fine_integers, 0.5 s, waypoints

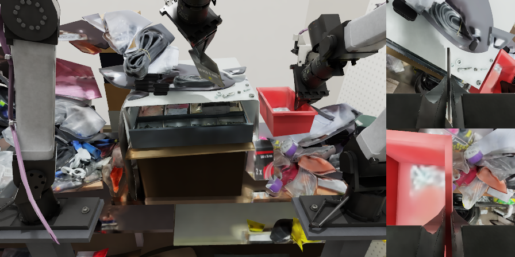R 312 -279 1255, 69 9 -71, 11 -99 -3, 4. L 223 0 1430, 72 13 -68, 50 -77 39, 3. Camera -383 8 1584, 87 1 -50, 0 -100 -1
31168,-27871,125502,-28441,-1330,-11601,352,22319,17,142999,25637,9851,11784,315

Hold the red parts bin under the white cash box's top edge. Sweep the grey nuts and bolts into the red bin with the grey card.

31299,-27244,125900,-28027,-1141,-11903,0,22661,-148,142161,25773,10251,11719,0
